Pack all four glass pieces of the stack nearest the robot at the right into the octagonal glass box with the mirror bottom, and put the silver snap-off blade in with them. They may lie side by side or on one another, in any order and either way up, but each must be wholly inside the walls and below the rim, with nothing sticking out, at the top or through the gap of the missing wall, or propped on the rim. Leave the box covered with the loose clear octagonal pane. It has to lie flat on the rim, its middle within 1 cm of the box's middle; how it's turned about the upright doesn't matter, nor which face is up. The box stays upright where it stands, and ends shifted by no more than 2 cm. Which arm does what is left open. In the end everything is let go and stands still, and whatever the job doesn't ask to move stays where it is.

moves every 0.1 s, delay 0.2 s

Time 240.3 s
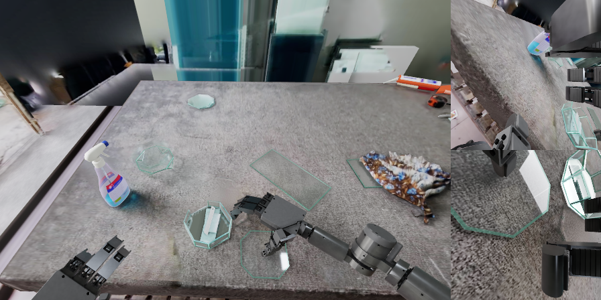C543 R526665330462592488541505409121e623627251 L428647292501590545514456589079e425610186 E500543

R498502498e504498506
R498501498
R497501498500499500500
R497501498
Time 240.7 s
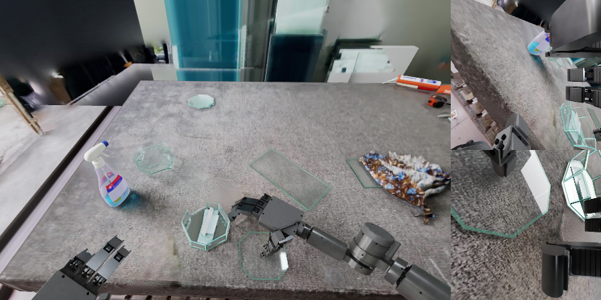C543 R524665329463592488543506410121e624627253 L428647292501590545514456589079e425610186 E500543

R498501498500498500500
R498502498
R498502498
R498501498
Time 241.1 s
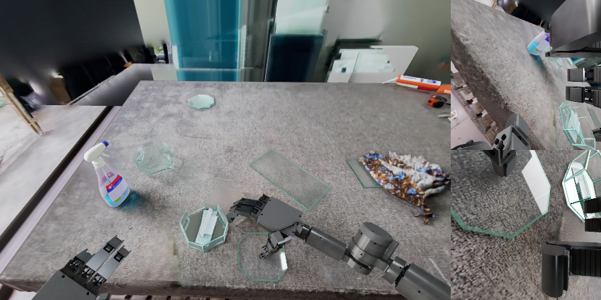C543 R523665328463592487545506411121e624627253 L428647292501590545514456589079e425610186 E500543

R498502498500499500500
R498502499
R498501499
R499501498500499499500
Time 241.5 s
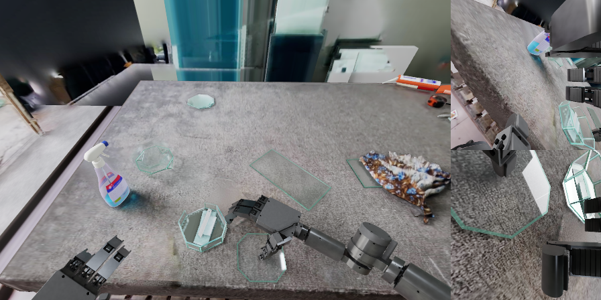C543 R522665327463592487546506411121e623627254 L428647292501590545514456589079e425610186 E500543

R499502498
R499502499500499500500
R498502499
R499502499
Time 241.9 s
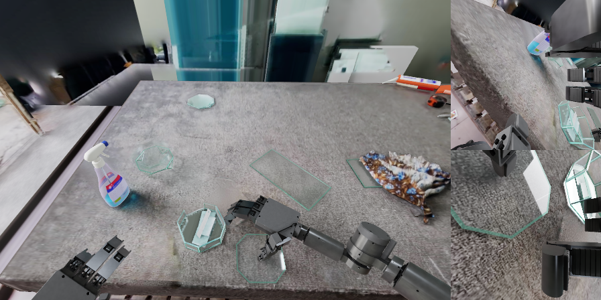C543 R522665326464592486547505412121e624627254 L428647292501590545514456589079e425610186 E500543

hold
hold
R500501500
hold
R500500500
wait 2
